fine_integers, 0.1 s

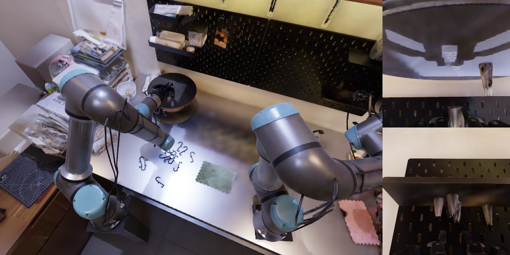R 456 -722 394, 82 -28 -49, 32 95 0, 23. L 653 143 195, 90 -31 -29, 33 94 0, 17. Camera -192 -24 1038, 56 3 -83, 6 -100 0
45554,-72182,39432,3435,20624,-1995,2275,65277,14317,19472,3134,18442,-2305,1684

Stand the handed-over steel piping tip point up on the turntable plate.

46541,-72444,38468,3422,20616,-1991,2303,65275,14314,18909,3130,18443,-2294,10
